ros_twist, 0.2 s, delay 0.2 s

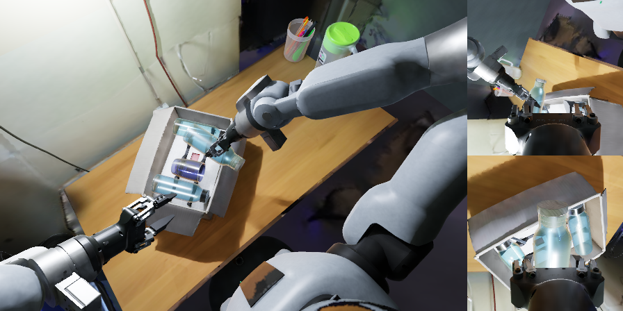R 424 -137 292, 36 36 -86, -29 92 27, 66. L 311 50 434, 8 -77 -64, -39 56 -73, 57. Camera 147 11 963, 30 -25 -92, -63 -77 0

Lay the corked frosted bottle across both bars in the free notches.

right_twist: {linear: {x: 0.079, y: 0.024, z: -0.031}, angular: {x: -0.23, y: -0.06, z: 0.28}}
right_gripper: {position: 0.024}
left_twist: {linear: {x: 0.000, y: 0.000, z: 0.000}, angular: {x: 0.00, y: 0.00, z: 0.00}}
left_gripper: {position: 0.057}
